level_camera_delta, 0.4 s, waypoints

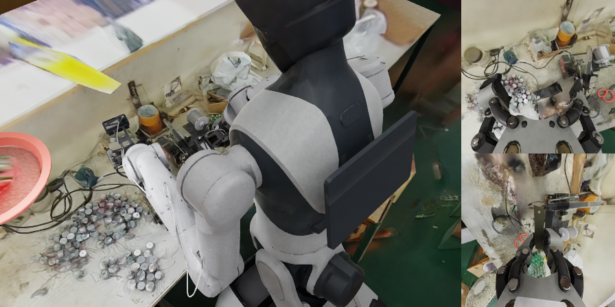R -66 928 794, -46 88 13, -61 -43 67, 16. L -318 870 723, -42 59 69, 85 -2 53, 121. Camera 1132, 0 78 63, 100 0 0

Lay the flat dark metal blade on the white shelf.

R485442640519499517484
